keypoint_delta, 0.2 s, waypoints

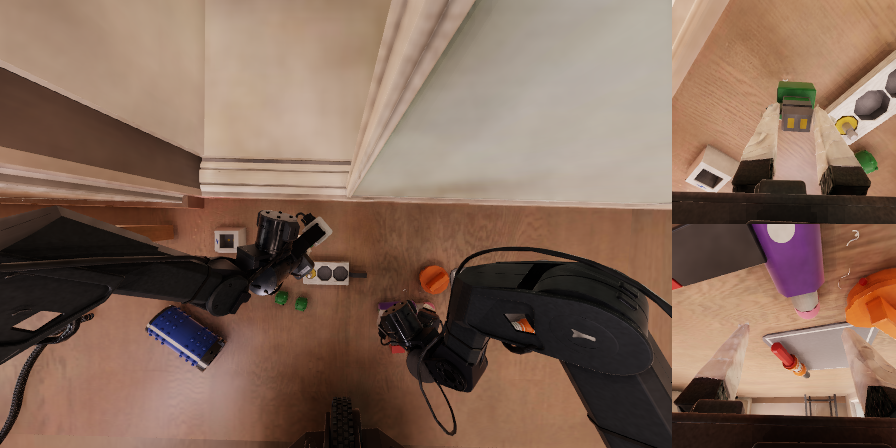R 229 522 -275, 40 91 -8, 25 -2 97, 75. L -84 495 -67, 17 98 13, 62 0 -79, 25. Camera 605, 0 100 -3, 100 0 0

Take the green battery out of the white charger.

R482498495511501504487503518 L534505496486500513521500477
